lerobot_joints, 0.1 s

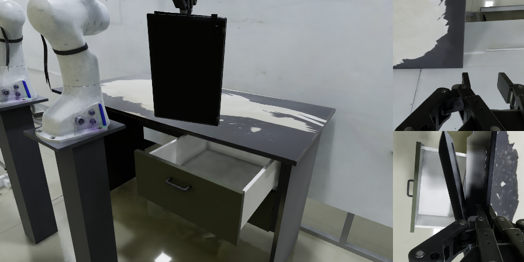R joints -75 -40 0 -146 10 106 2, 126 -564 666, 15 6 -99, 97 16 16, 7. L joints 2 -63 8 -161 5 127 5, 350 309 717, 49 0 -87, 1 100 1, 40. Camera -475 -1017 665, 76 52 -39, 57 -82 3
{"right_j1.pos": -74.7, "right_j2.pos": -40.3, "right_j3.pos": -0.3, "right_j4.pos": -146.5, "right_j5.pos": 9.7, "right_j6.pos": 105.5, "right_j7.pos": 1.7, "right_grip.pos": 7, "left_j1.pos": 2.0, "left_j2.pos": -63.3, "left_j3.pos": 8.3, "left_j4.pos": -161.2, "left_j5.pos": 5.2, "left_j6.pos": 127.4, "left_j7.pos": 5.2, "left_grip.pos": 46}

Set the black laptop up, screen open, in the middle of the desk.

{"right_j1.pos": -69.9, "right_j2.pos": -46.0, "right_j3.pos": 0.3, "right_j4.pos": -149.5, "right_j5.pos": 12.1, "right_j6.pos": 103.2, "right_j7.pos": -3.0, "right_grip.pos": 0, "left_j1.pos": 2.0, "left_j2.pos": -63.3, "left_j3.pos": 8.3, "left_j4.pos": -161.2, "left_j5.pos": 5.2, "left_j6.pos": 127.4, "left_j7.pos": 5.2, "left_grip.pos": 46}
